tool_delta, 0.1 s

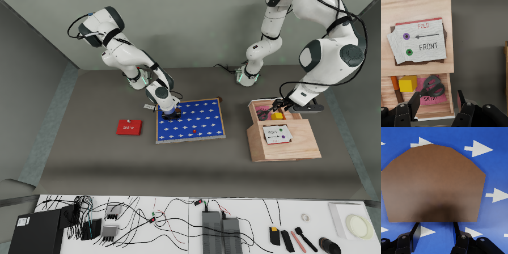R -173 914 386, 1 100 -2, 99 0 14, 52. L 468 656 328, 0 100 0, -100 0 1, 59. Camera 1054, -4 94 33, 100 4 0

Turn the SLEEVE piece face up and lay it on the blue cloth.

R545495498500502501499 L500500500500500500499
